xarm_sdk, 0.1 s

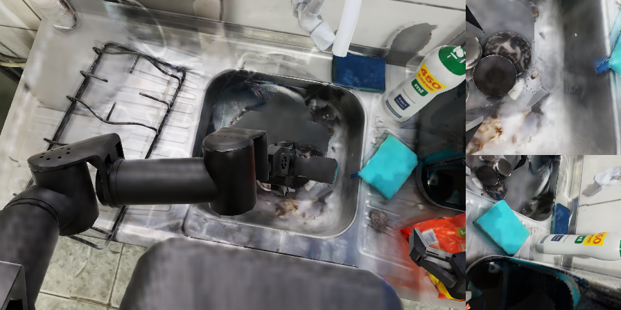R 251 -323 257, 77 23 -59, 27 -96 -3, 107. L 336 -83 71, 16 -42 -89, -99 -2 -16, 82. Camera 154 22 881, 23 4 -97, 18 -98 0
right.set_servo_cartesian([250.6, -322.8, 256.9, -176.8, -54.0, 12.9])
right.set_gripper_position(850)
left.set_servo_cartesian([336.0, -83.1, 70.9, -169.6, -24.8, -93.5])
left.set_gripper_position(656)

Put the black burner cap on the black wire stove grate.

left.set_servo_cartesian([337.9, -88.3, 67.9, -169.6, -24.3, -93.9])
left.set_gripper_position(650)
